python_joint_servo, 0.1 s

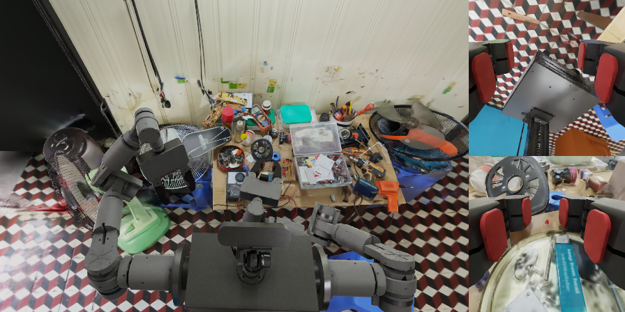R joints -55 111 17 -66 -37 93 83, 606 -118 51, 87 -25 -43, -26 -97 4, 53. L joints -158 -76 135 -91 -77 126 -101, 377 304 173, -16 -10 -98, 51 -86 0, 106. Camera -133 34 1333, 52 2 -85, 3 -100 -1
right.servo_j([-0.957, 1.945, 0.290, -1.145, -0.644, 1.627, 1.441])
right.gripper.move(0.053)
left.servo_j([-2.758, -1.323, 2.361, -1.587, -1.349, 2.197, -1.755])
left.gripper.move(0.106)

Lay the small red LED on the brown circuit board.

right.servo_j([-0.958, 1.944, 0.289, -1.146, -0.644, 1.626, 1.442])
right.gripper.move(0.045)
